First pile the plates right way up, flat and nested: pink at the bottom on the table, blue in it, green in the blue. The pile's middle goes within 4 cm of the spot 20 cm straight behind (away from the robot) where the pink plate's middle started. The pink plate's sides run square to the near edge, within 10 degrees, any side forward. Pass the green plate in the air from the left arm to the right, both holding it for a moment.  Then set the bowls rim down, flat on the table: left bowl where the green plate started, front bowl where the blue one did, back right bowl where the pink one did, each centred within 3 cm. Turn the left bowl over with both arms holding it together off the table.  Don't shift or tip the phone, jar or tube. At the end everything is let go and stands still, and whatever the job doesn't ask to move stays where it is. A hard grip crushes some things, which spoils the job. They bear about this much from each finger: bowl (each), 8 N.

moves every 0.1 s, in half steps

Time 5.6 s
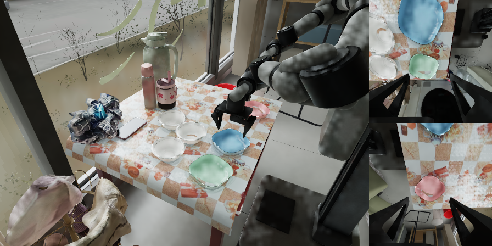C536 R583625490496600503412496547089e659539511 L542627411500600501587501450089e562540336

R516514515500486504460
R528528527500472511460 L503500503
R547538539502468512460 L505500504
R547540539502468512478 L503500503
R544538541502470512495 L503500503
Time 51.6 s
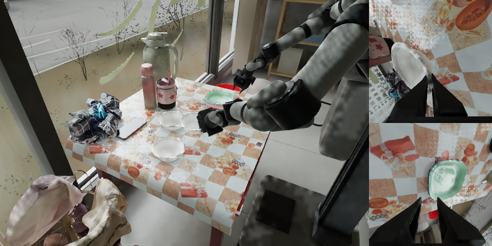C536 R568645521471595514415467540034e656549513 L518649444471582550542558430007e554561349

hold
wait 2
L508494501502494486500
L514488502503486471500
L511480505505482465500
L513480510506484464500
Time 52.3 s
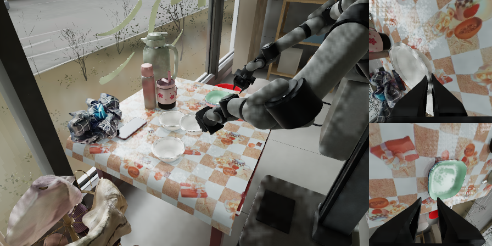C536 R568645521471595514415467540034e656549513 L520647443482586548560548436007e554559348

L517484507506484464500
L517486507505484465500
L519486506506484464500
L519486508506484464500
L517486507506484464500
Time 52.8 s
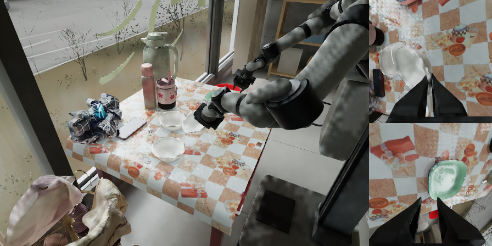C536 R568645521471595514415467540034e656549513 L524643445503586550581528448007e554559347

L517488505504484463500
L516490504504484465500
L513490501504482465500
L513492501504482465500
L514492502504482465500
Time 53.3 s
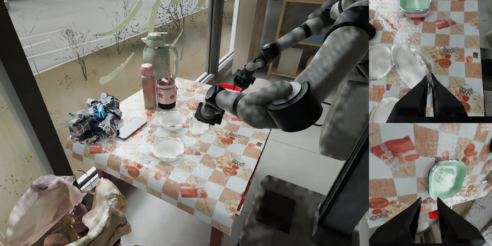C536 R568645521471595514415467540034e656549513 L530640446523580555592501461007e554560347

L512494503504480465500
L516492504506482464500
L516492504504482463500
L516492504504482465500
L513492505504482465500
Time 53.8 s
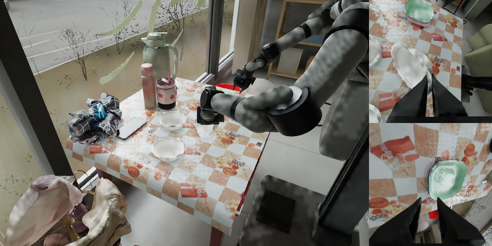C536 R568645521471595514415467540034e656549513 L534637446537569562593472476007e554563347

L516492504504482463500
L514494503504482463500
L517494505505482465500
L515494506504482465500
L516496504504482465500
